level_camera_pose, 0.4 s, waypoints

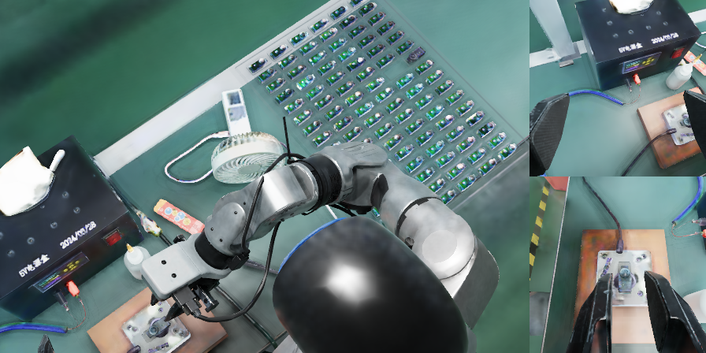R -127 828 162, -60 64 -49, -62 2 79, 21. L -274 715 87, -22 58 78, 96 -3 29, 82. Camera 937, 0 92 38, 100 0 0
R468707291440564451438502579021 L432679272478558578596497529082

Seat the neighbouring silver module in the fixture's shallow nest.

done
